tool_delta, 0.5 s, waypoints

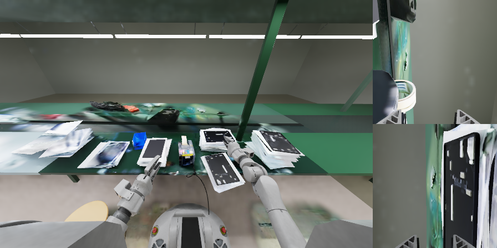R 302 511 645, -8 18 98, 0 98 -18, 28. L -153 468 401, 29 0 96, 1 -100 0, 44. Base. Camera 672, 0 50 87, 100 0 0

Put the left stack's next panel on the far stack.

R507464467500497499502 L500500500500500500501 B500500500
